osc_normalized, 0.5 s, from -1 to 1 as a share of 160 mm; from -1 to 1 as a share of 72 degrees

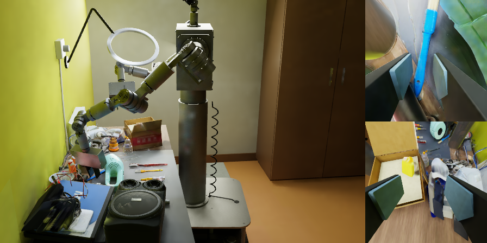R 408 -144 198, -13 68 -72, 98 19 0, 59. L 483 338 19, -12 -27 -96, -92 39 1, 28. Base. Camera 61 1986 883, 0 -94 -34, -100 0 0

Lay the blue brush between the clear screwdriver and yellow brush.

[0.000, 0.000, 0.004, 0.000, 0.000, 0.000, -0.47, -0.012, 0.012, -0.020, 0.001, 0.002, 0.004, 0.33, 0.000, 0.000, 0.000]
